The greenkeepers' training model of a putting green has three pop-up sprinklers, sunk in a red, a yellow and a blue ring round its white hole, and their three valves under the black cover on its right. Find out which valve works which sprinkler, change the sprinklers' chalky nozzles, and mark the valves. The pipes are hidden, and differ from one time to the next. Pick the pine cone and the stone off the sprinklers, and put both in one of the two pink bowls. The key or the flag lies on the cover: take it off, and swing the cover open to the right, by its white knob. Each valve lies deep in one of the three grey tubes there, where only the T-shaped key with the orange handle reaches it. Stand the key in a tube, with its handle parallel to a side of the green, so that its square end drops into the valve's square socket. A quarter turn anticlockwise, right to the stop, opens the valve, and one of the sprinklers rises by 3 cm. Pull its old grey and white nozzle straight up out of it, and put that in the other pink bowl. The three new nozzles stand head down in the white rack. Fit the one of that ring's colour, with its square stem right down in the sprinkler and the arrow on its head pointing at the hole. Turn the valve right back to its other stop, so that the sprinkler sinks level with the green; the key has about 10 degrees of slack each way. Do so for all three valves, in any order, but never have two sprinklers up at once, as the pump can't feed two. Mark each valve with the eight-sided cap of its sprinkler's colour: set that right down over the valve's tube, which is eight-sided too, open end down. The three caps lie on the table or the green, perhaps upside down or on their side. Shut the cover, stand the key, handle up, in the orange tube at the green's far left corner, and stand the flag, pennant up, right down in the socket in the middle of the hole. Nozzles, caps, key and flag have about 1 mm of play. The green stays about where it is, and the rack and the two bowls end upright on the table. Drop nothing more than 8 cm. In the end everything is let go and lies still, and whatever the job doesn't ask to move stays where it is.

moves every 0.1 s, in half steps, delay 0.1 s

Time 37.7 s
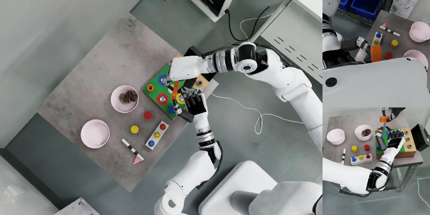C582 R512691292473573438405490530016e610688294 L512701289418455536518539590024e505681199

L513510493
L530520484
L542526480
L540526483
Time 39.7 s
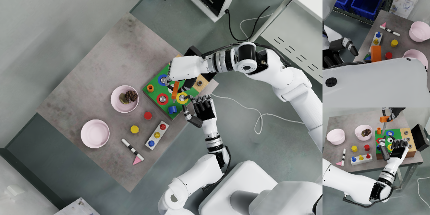C582 R512692292473573438405490530016e610688294 L521706284417457536519540590024e507687200

R514506509504508499490 L476492482490490465500
R528512517510516496490 L465490473485486450500
R559528534520530492490 L456482467483484441500
R581538550528542489490 L449480463483482435500
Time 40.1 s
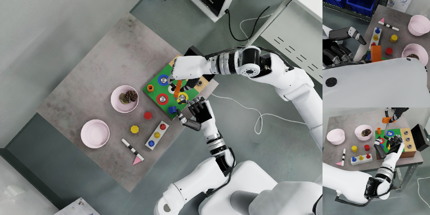C582 R516693295469577445408490538016e614689295 L515707280406488532524544587024e503684195

R596546557533548487490 L446478463483480432500
R600548561533552487490 L446476463482480434500
R581542547527540490490 L448474467485482439500e475438446
R559534534518528493490 L449476472486482446500e480442449
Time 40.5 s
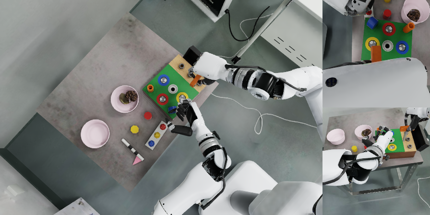C582 R533703306463590476425486565016e626690299 L505706271410541516535544583024e496675185

R532526518508514497490 L460478480492486463500
R514516506503504500490 L472482489496490479500
R504510501 L487492496497496489500
R501504499 L494492500
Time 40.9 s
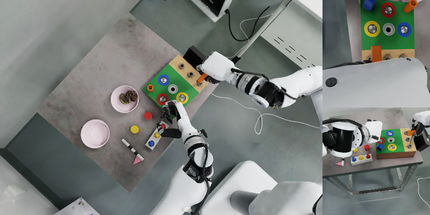C582 R539707309463592486432483571016e631691299 L498704267422563505538541583024e493668178

L500496500
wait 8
R499504501
R499506501499500499490
R499510501
R497512500
